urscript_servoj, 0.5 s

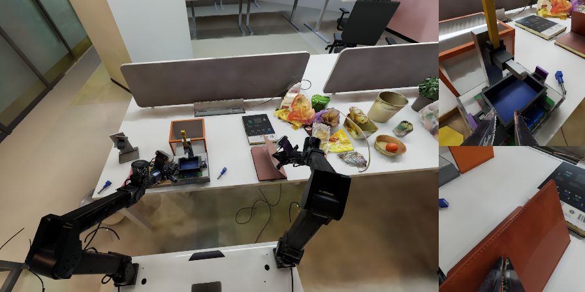R joints -26 101 69 -29 -49 -53, 416 -365 118, 61 53 -59, 64 -77 -2, 0. L joints -18 84 42 18 20 9, 391 120 148, 70 -59 -40, -64 -77 2, 21. Camera -89 -68 831, 64 -3 -77, -9 -100 -3
servoj([-0.4528, 1.7613, 1.1983, -0.4993, -0.8469, -0.9247]) # right
rq_move(255) # right
servoj([-0.3057, 1.4604, 0.7330, 0.3129, 0.3475, 0.1651]) # left
rq_move(194) # left

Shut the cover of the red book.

servoj([-0.3410, 1.7572, 1.0093, -0.1850, -0.7891, -0.7814]) # right
servoj([-0.0572, 1.5761, 0.8674, 0.1381, 0.8323, 0.4674]) # left
rq_move(192) # left
